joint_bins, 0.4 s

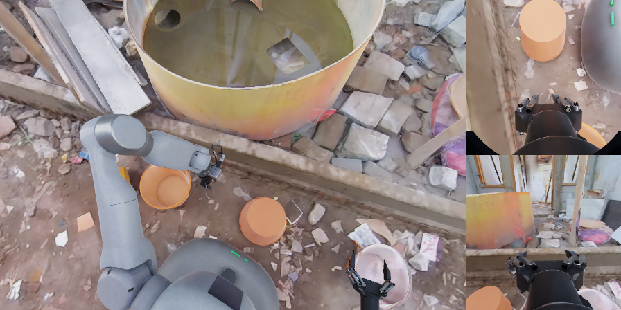R joints -102 57 72 134 45 -31 -18, 419 -338 515, 93 25 -29, 26 -97 0, 97. L joints 120 51 -40 -104 -62 12 22, 383 276 254, 1 -15 -99, -100 -9 0, 36. Camera 188 41 1411, 30 19 -94, 55 -84 0

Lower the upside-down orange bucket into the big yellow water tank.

128 128 128 128 128 128 128 255 148 151 103 129 104 153 112 95
